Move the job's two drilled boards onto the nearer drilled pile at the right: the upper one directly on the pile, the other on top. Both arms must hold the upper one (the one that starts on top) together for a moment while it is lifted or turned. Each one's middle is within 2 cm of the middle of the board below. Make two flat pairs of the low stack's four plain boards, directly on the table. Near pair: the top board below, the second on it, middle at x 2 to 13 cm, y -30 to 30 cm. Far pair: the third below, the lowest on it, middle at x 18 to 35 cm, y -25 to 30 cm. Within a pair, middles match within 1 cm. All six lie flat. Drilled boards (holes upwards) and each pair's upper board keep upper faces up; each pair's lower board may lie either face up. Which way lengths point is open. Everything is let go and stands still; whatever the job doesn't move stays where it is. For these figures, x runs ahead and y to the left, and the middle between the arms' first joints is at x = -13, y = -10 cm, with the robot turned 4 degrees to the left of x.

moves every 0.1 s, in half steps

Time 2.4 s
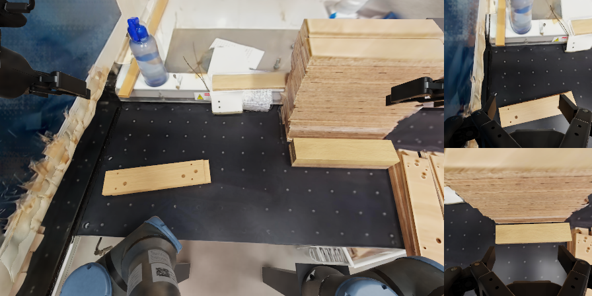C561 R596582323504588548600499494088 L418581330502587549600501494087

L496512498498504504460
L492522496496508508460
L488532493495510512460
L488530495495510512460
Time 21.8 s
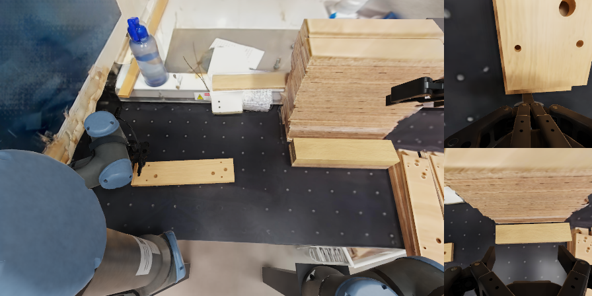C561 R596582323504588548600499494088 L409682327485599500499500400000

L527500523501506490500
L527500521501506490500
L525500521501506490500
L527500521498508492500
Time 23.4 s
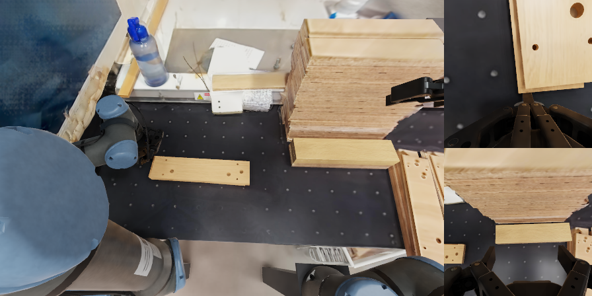C561 R596582323504588548600499494088 L427683340502600499484500401000

L515500511498504496500
L517500513500504494500
L512500509
L512498507500502498500
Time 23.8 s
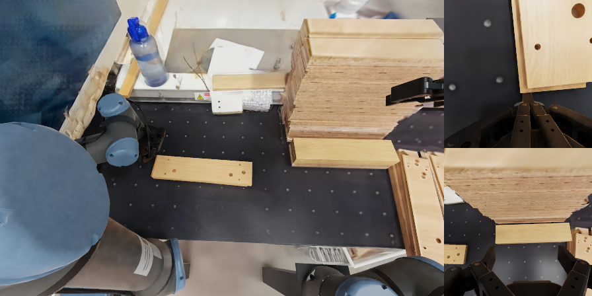C561 R596582323504588548600499494088 L429683342505600499483500402000

L512498509
L514500509500504500500
L512500509
L510500507
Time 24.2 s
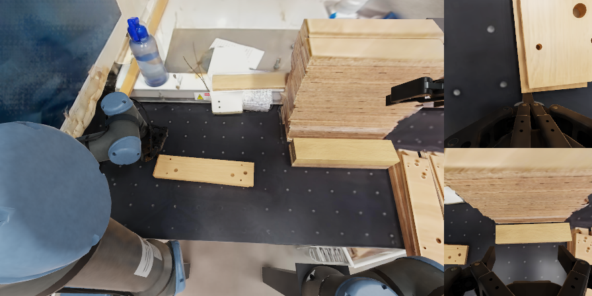C561 R596582323504588548600499494088 L431683343505600499481500402000

L510498507500502500500
L508500506
L508498506
L506500504500502500500
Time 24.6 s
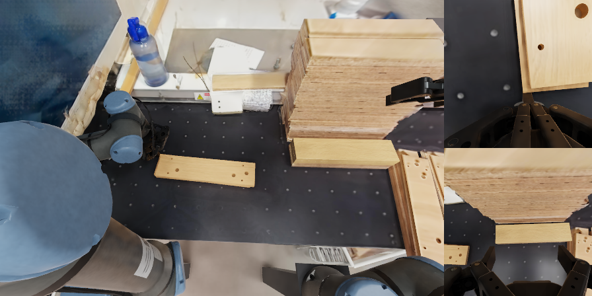C561 R596582323504588548600499494088 L433683344505600499480500402000

L508498504
L506500504
L506500504
L506500504
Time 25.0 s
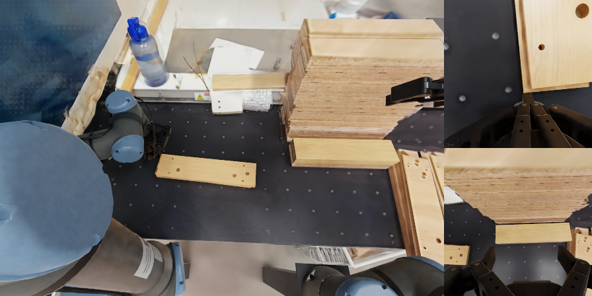C561 R596582323504588548600499494088 L434683344505600499479500402000

L506498504500502500500
L504498504
L504500502
L506500504
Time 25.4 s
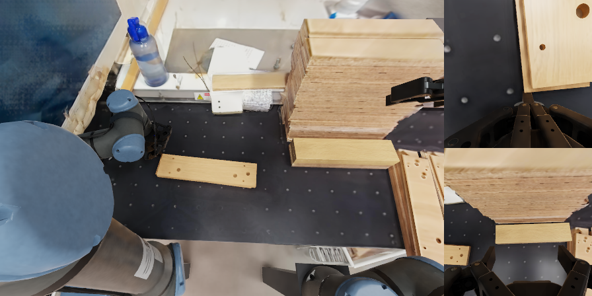C561 R596582323504588548600499494088 L434683345505600499478500402000

L506500504
L506498504500502500500
L506500504
L506500504
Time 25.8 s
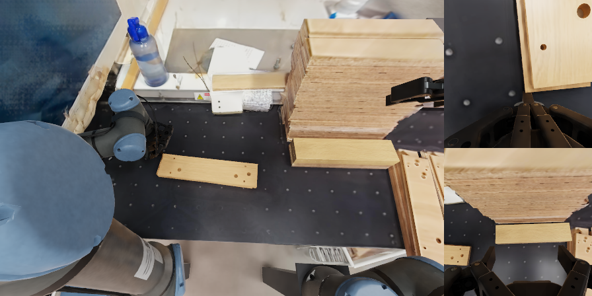C561 R596582323504588548600499494088 L435683345505600499478500403000

hold
hold
hold
hold
R498510498500500504460 L497498490500498500500
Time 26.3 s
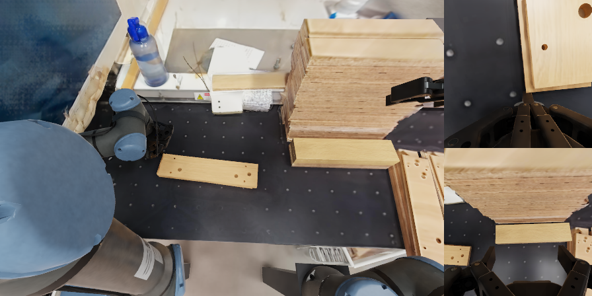C561 R596582323503588548600499494087 L436683345505600499478500403000

R496522496500500508460 L491498477500494500500
R496530494499498510460 L490500467500494500500
R496530492499498510472 L492500468500494500500
R496528492499498512487 L500500468
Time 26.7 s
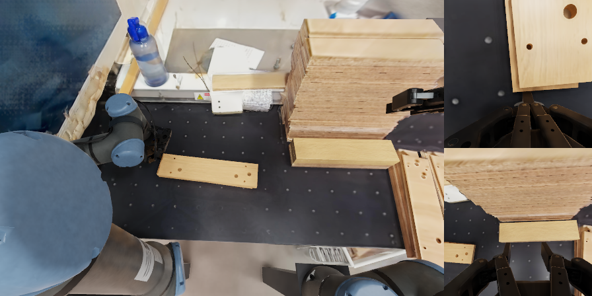C561 R595587322498588548600505495045 L434683340505600499481500402000

R496528494497500512500 L504498470500496500500
R496528494497500512500 L515500481
R494530494497500510500 L525500487
R494530494499498510500 L532500494
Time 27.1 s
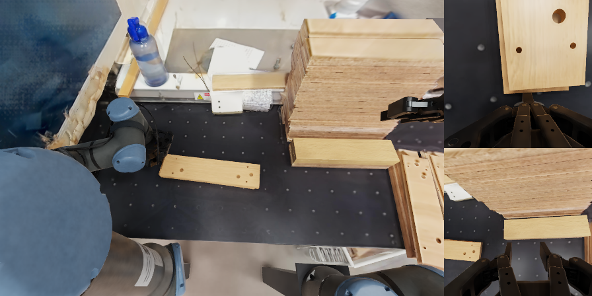C561 R595593320491588547599512495042 L437682337505600499482500402000

R496530494499498510500 L532500492
R496530494499498510500 L532500494
R496530494497500512500 L532500494
R496530494497500512500 L532500494
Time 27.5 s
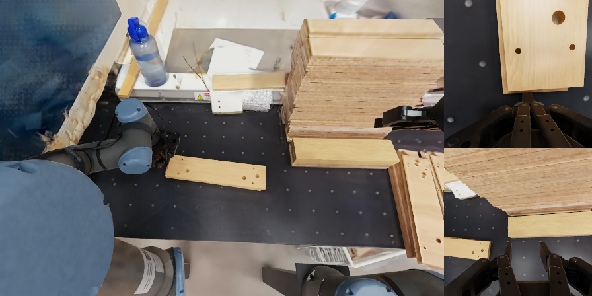C561 R594598319485588546598519496042 L443682336505600499482500402000

R496530494497500512500 L532500494500502500500
R496530494497498510500 L532500494
R496530494497498510500 L532500494
R496530494497498510500 L532500494
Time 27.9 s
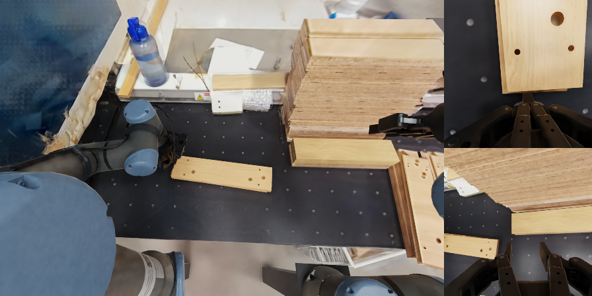C561 R593602318479587544597525496042 L448682335505600499481500402000

R494530494499500510500 L532500496
R494530494497500510500 L532500496
R496530494497500512500 L532500496
R496528494497498512500 L532500496
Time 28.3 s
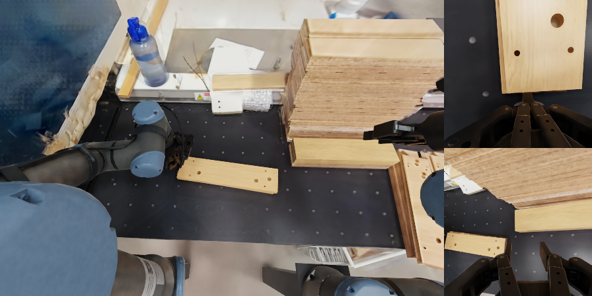C561 R592608317473586543595532496042 L455682334505600499481500402000

R496530494497498512500 L532500496
R496530492497498510500 L532500496500502500500
R496530492497500510500 L532500496
R496530494497498510500 L532500496
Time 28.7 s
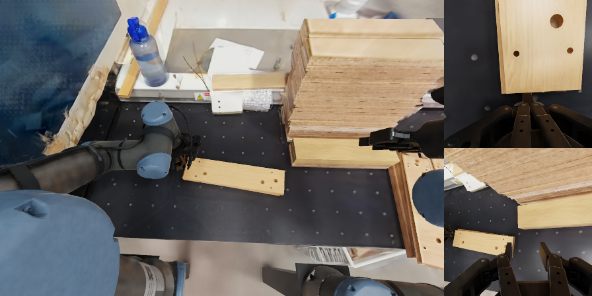C561 R591614315466585542592538497042 L461683333505600499480500402000

R494530494497498510500 L532498496
R496530494497498510500 L532498496
R496530492497500510500 L532500496
R496530494497500512500 L532502494
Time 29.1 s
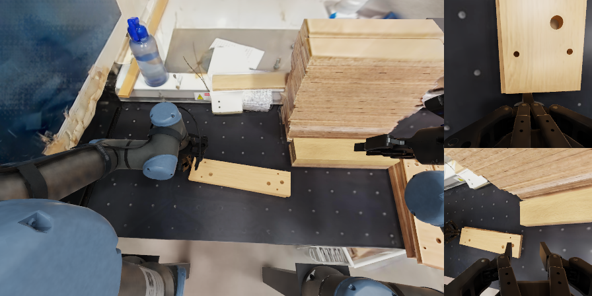C561 R591619314461583540590544497042 L466682332505600499480500402000

R496530494497498512500 L532500494
R496528494497498512500 L532498496
R496530494497498510500 L532498496500502500500
R494530494497500510500 L532500496
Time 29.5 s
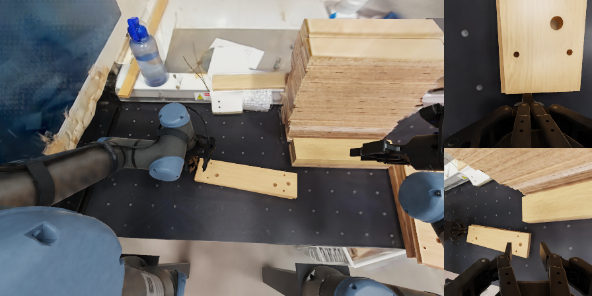C561 R590624313454580538586550497042 L472682331505600499480500402000

R494528494495498510500 L530500496
R498518496498500506500 L520500497
R498518496498500506500 L518500497
R498518496498500506500 L518500497
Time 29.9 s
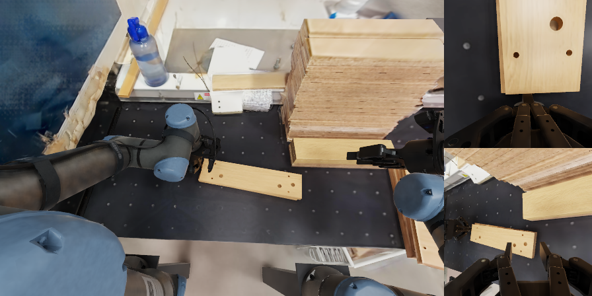C561 R589628312451579537584554496042 L476682331505600499480500402000

R496520494498498508500 L522500497
R498518496498498506500 L518500497
R498516496498500506500 L518500497
R498514498 L516500497
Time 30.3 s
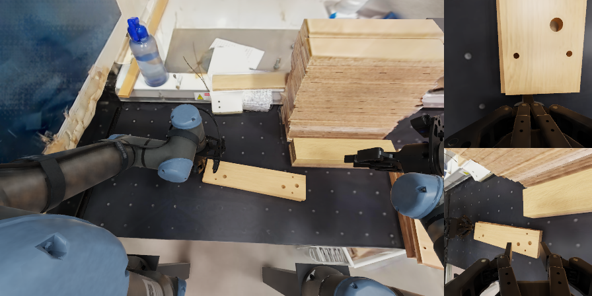C561 R589631312448578535582557496042 L480682330505600499480500402000

R498514496500500506500 L516500497
R498514496 L512500497
R498512496498498506500 L512500499
R498510498 L512500499
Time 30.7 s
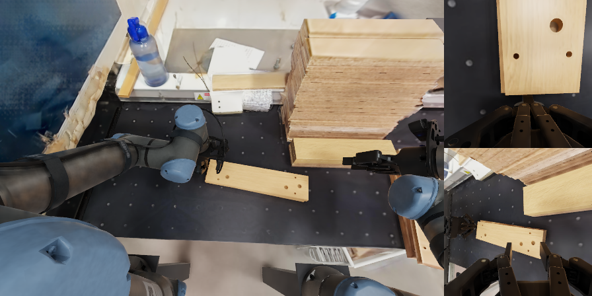C561 R588633311445576534580560496042 L482682330505600499480500402000

R498510498 L510500499
R500508498500500502500 L510500499
R500508498 L508500500
R500506498500500504500 L508500498
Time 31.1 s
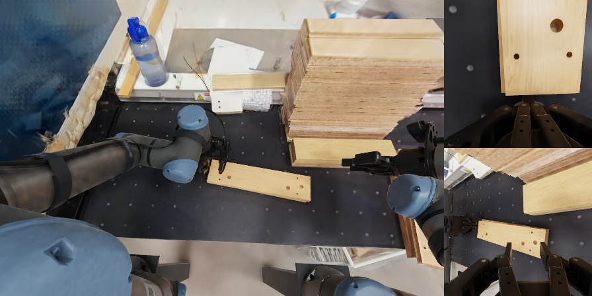C561 R588634311444576534579561496042 L484682330505600499480500402000

R498506500 L506500498
R498506498 L506500498
R498508500498500502500 L504500500500502500500
R498508498 L504500500
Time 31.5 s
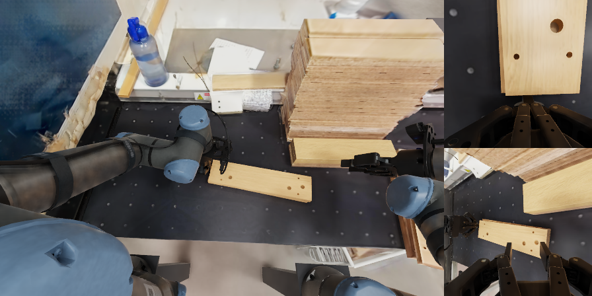C561 R588636310443575533579562495042 L485682330505600499479500402000

R500506500 L504500500
R500504498500500502500 L506500498
R500506498 L504500498
R498506498 L504500498
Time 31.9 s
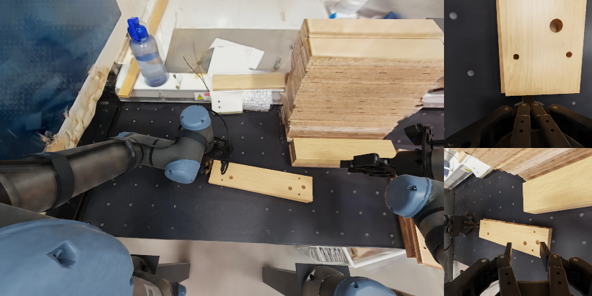C561 R588637310442575533578563495042 L486682329505600499479500402000

R500506498500498502500 L504500500
R500506498 L506500498
R500506498498500504500 L504500498
hold
